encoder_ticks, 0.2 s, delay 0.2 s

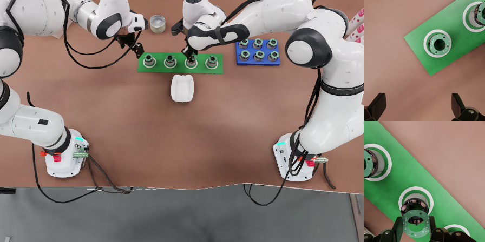R joints 26 37 22 -98 -16 128 9, 453 -53 77, -4 -2 -100, 73 -68 -1, 40. L joints -11 5 -25 -135 3 139 -2, 418 242 144, 0 0 -100, -56 -83 0, 85. Camera -238 3 1142, 31 -1 -95, 2 -100 1
2342,2472,2303,938,1869,3505,2151,40,1924,2106,1766,511,2082,3627,2020,85

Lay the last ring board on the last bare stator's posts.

2340,2477,2310,949,1871,3497,2159,30,1924,2106,1766,511,2082,3626,2020,85
